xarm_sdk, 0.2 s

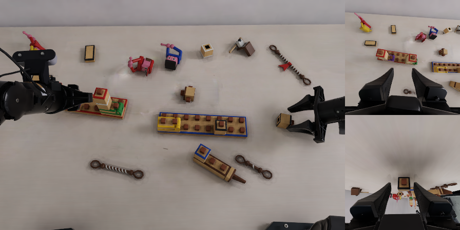R 331 -347 31, 18 62 -76, -96 27 -1, 57. L 326 241 178, 54 -11 -84, -7 -99 8, 46. Camera -4 8 698, 47 -1 -88, -2 -100 0
right.set_servo_cartesian([330.5, -346.7, 31.0, -179.5, 40.3, -105.1])
right.set_gripper_position(484)
left.set_servo_cartesian([325.9, 241.0, 178.4, 174.2, -32.8, -0.9])
left.set_gripper_position(395)

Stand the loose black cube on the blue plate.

right.set_servo_cartesian([329.9, -337.5, 20.7, -180.0, 40.1, -105.5])
right.set_gripper_position(486)
left.set_servo_cartesian([329.0, 240.8, 186.2, 174.0, -34.3, -0.8])
left.set_gripper_position(400)
